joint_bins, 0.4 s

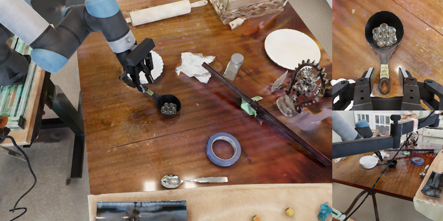R joints -207 -74 126 -166 -95 12, 538 -151 90, 31 -26 -91, -65 -76 -1, 36. Camera 581 -595 738, 3 46 -89, 100 -6 0

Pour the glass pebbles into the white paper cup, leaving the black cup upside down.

128 138 126 120 128 128 108
